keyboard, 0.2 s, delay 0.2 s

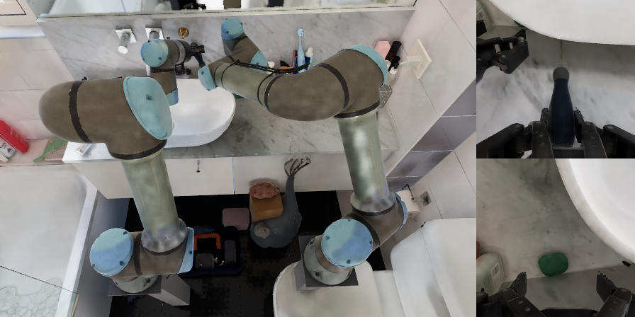R -16 879 918, 3 97 22, -99 0 13, 88. L -173 729 931, 25 58 77, -96 25 12, 33. Camera 959, -1 85 52, 100 1 0

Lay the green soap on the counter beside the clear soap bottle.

R> d4 f20 w4 q2 L> x33
